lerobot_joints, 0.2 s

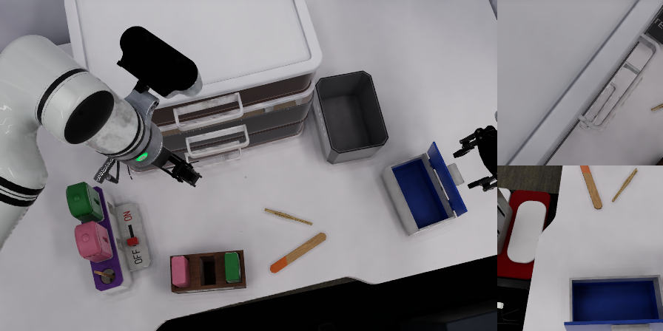R joints 28 79 -91 -43 73 90 -114, 312 -372 152, -4 32 -95, 99 13 0, 49. L joints -68 -95 106 74 -62 -99 -2, 386 88 264, 9 -15 -99, -74 -67 3, 56. Camera 159 27 978, 27 -6 -96, -21 -98 0
{"right_j1.pos": 28.4, "right_j2.pos": 78.9, "right_j3.pos": -91.0, "right_j4.pos": -43.1, "right_j5.pos": 72.9, "right_j6.pos": 90.2, "right_j7.pos": -114.4, "right_grip.pos": 79, "left_j1.pos": -68.0, "left_j2.pos": -94.6, "left_j3.pos": 106.2, "left_j4.pos": 74.1, "left_j5.pos": -61.8, "left_j6.pos": -99.2, "left_j7.pos": -2.5, "left_grip.pos": 89}

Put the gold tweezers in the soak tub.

{"right_j1.pos": 28.4, "right_j2.pos": 78.9, "right_j3.pos": -91.0, "right_j4.pos": -43.1, "right_j5.pos": 72.9, "right_j6.pos": 90.2, "right_j7.pos": -114.4, "right_grip.pos": 80, "left_j1.pos": -60.3, "left_j2.pos": -94.1, "left_j3.pos": 101.8, "left_j4.pos": 66.7, "left_j5.pos": -54.5, "left_j6.pos": -98.7, "left_j7.pos": -14.4, "left_grip.pos": 92}
